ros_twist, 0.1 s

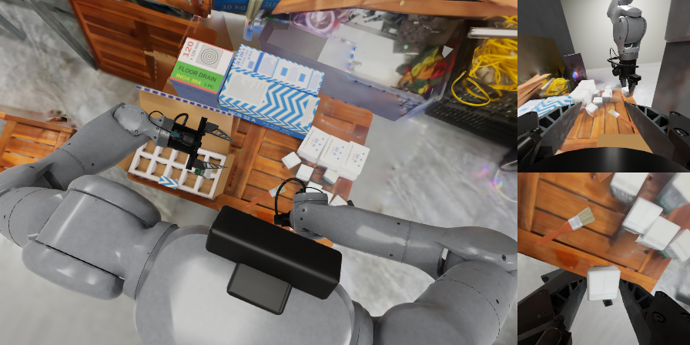R 163 -71 74, 0 0 -100, 40 -91 0, 44. L 248 176 195, 14 -95 -28, -98 -11 -13, 70. Camera 71 18 1021, 19 7 -98, 38 -92 1

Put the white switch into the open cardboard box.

right_twist: {linear: {x: 0.003, y: -0.002, z: 0.015}, angular: {x: 0.00, y: 0.00, z: 0.00}}
right_gripper: {position: 0.000}
left_twist: {linear: {x: 0.004, y: -0.004, z: 0.002}, angular: {x: 0.00, y: 0.00, z: 0.00}}
left_gripper: {position: 0.070}
